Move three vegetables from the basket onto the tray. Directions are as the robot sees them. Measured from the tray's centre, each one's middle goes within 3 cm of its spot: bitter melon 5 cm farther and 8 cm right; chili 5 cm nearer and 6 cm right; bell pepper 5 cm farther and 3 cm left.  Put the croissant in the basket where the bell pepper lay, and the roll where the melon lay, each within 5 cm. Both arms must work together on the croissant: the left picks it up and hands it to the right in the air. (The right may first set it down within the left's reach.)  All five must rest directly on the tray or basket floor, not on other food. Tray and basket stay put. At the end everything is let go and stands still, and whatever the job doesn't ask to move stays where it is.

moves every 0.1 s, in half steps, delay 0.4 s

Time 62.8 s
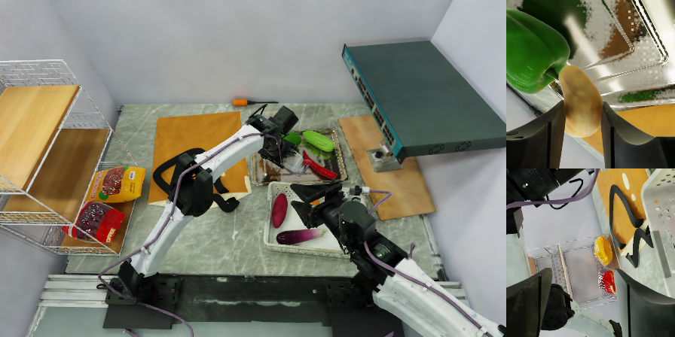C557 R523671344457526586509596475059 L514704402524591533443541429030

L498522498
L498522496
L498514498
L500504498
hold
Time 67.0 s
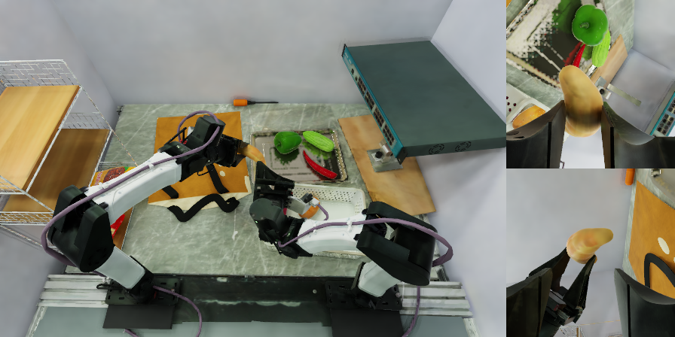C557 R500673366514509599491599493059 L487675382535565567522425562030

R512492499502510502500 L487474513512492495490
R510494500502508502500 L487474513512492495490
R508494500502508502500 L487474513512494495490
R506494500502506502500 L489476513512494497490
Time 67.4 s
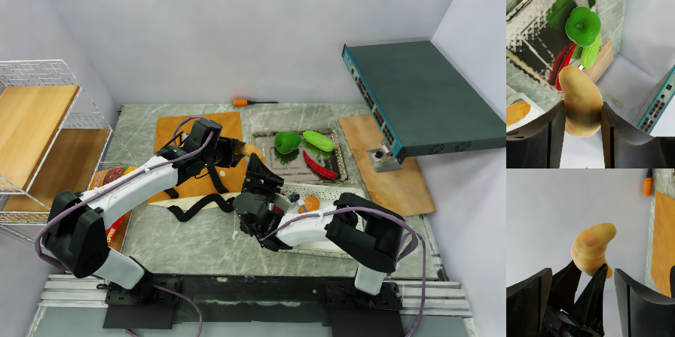C557 R497671370525504597484599500059 L486674382534564569511425565030

R504496500 L490482510510496498490
L494492508
hold
hold
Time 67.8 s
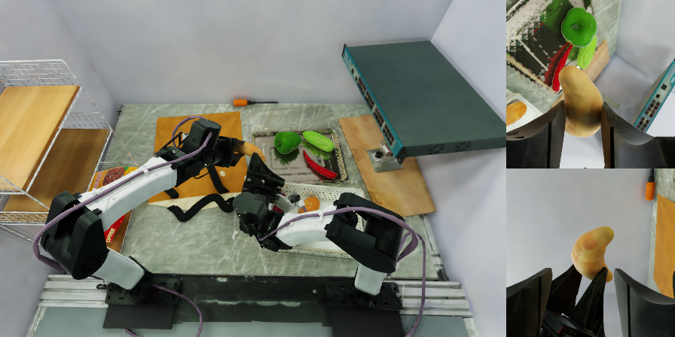C557 R498670370527503596483599501059 L485673382534562571509423563030

L502504498
L502506498
L502506498
L502504498
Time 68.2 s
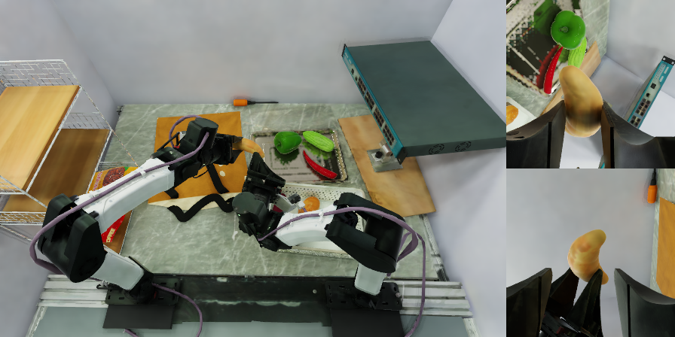C557 R498669370529503596483598502059 L484670384533559574507421560030

L502504498
L502504498
L502504498
L502504498
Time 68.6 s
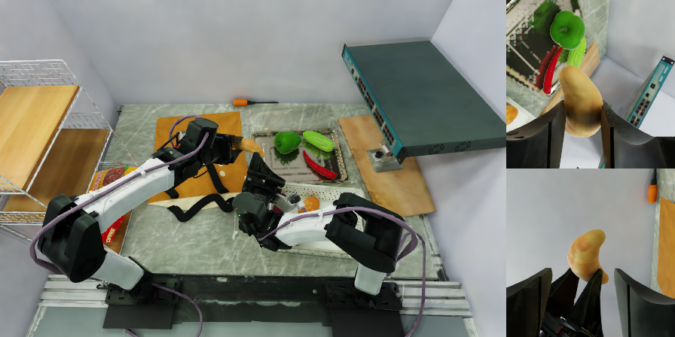C557 R498669370529503596482598502059 L484670384533559574507421560030

R496504510500500502500 L502504498
R493504518500500508500 L502504498
R490502541501502512500 L500504498
R491494558503504518500 L500504498
R495492568501504514500
R501498566500502508500 L500504498
R502502548498500502500
R504502536
R499500520
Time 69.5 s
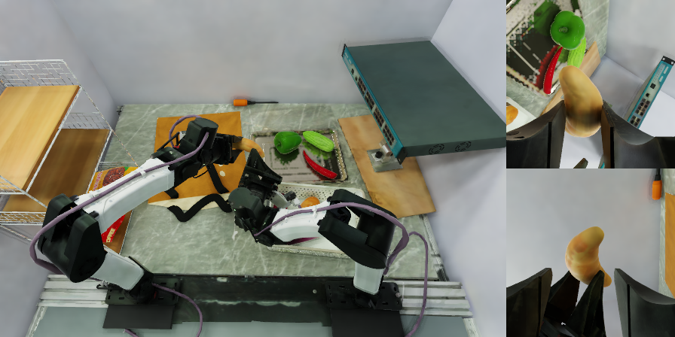C557 R497669374530503595476597504059 L484670384533559574507421560030

R499496514
R498496510
R498496510
R500496510
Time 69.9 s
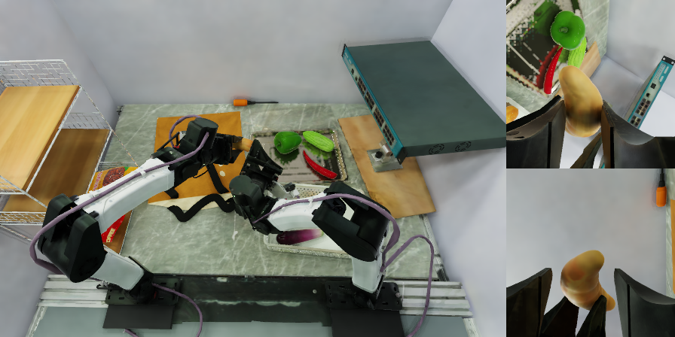C557 R498670381533504594474596505059 L484670384533559574507421560030

R500496510
R500498508
R500500506
R500502502498502498460
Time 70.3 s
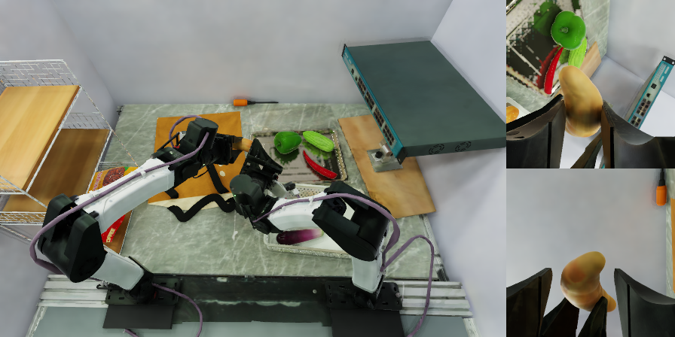C557 R498670382532504595474596505059 L484671384533559574507421560030

R500502500500502498460
R500500500500502498463
R502500500500502500479
R502500500500502500479
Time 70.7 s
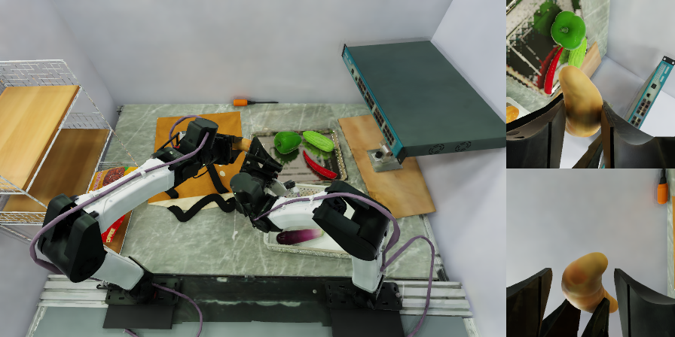C557 R498669383531504595474596504053 L484671384533559574507421560030

R502500500500502500479
hold
hold
hold
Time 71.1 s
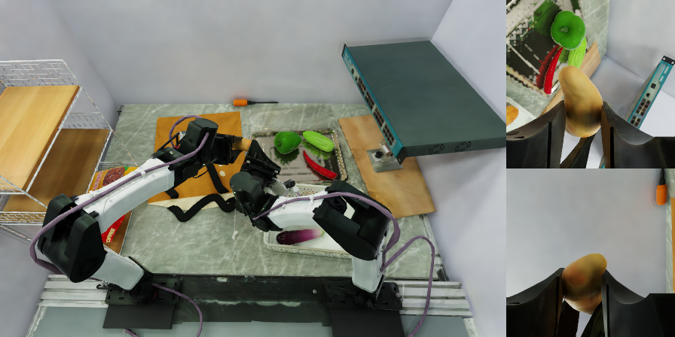C557 R498669383531505595474597504031 L484670384533559574507421560030

hold
L500502500498500500536
L500502500498500502536
L500502500498500500530
L502498502
L504494504
L504494504
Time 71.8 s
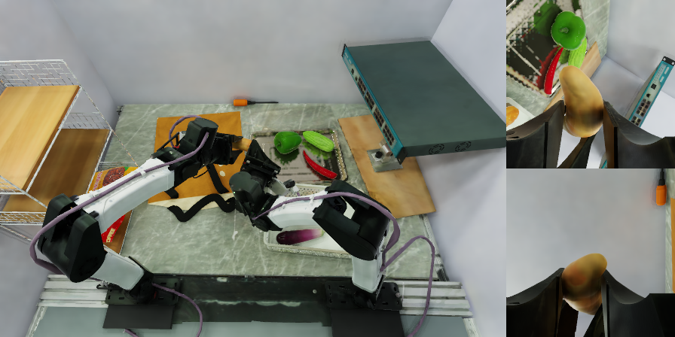C557 R497669383532505595474597504031 L484671384533559574507421560034

L504494504
L496494496500500500500
L491494488498500502500
L479486469496502502500
L466478452494504504500
R500500498496498490490 L439458433496506502500
R502502496491496482490 L416450422496510502500
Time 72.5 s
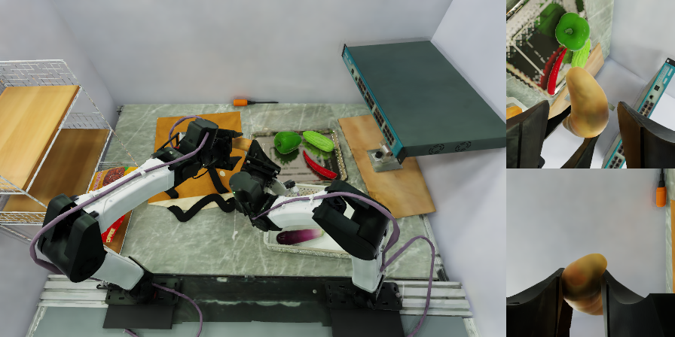C557 R498669383532505595474597504031 L483672383532561573508422562064

R513512487478492461490 L390452425496510502500
R525518479467488443490 L381458431496510502500
R550528460450482422490 L387472443496508500500
R573542443438476405490 L400480453498506500500
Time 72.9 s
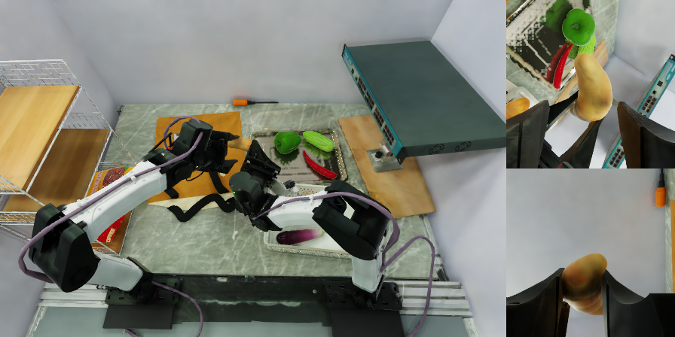C557 R498670383532505594475597503031 L479668377534562571510423563064

R595568426423468393490 L428490467498504500500
R608592417413464388490 L449494478500500500500
R610604411405458392490 L477500485
R610608405399456396490 L491504486
